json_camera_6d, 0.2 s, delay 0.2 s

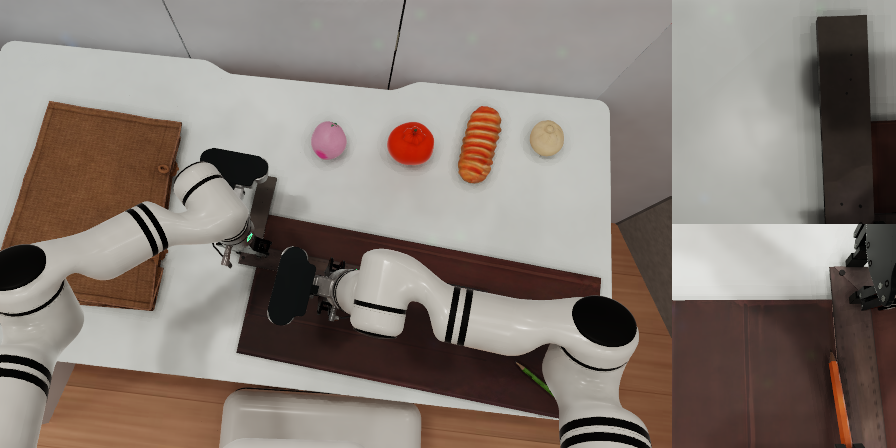R -18 102 907, -18 7 98, 24 -96 11, 7. L -153 46 966, 0 24 97, 98 19 -4, 32. Camera 971, 0 -24 -97
{"right": {"position": [-0.018, 0.102, 0.907], "rotation": [-0.954, -0.255, -0.159, 0.239, -0.964, 0.114], "gripper": 0.007}, "left": {"position": [-0.153, 0.046, 0.966], "rotation": [0.196, -0.951, 0.239, 0.981, 0.191, -0.045], "gripper": 0.032}}

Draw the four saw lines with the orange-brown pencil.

{"right": {"position": [0.044, 0.112, 0.905], "rotation": [-0.954, -0.258, -0.154, 0.242, -0.964, 0.111], "gripper": 0.000}, "left": {"position": [-0.153, 0.046, 0.966], "rotation": [0.196, -0.951, 0.239, 0.981, 0.190, -0.045], "gripper": 0.000}}
